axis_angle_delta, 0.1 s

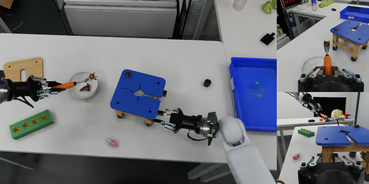R 479 -8 86, 20 95 -24, 98 -21 0, 24. L 542 326 155, 42 -67 -61, -86 -52 -2, 21. Camera 167 14 896, 45 3 -89, 7 -100 0

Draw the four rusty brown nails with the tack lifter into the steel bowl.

right position: -0.2 0.2 -0.1; rotation: -0.25 0.51 0.83 0.4; gripper: 0.0
left position: -0.1 2.5 -1.2; rotation: 0.48 0.27 0.84 1.2; gripper: 0.0
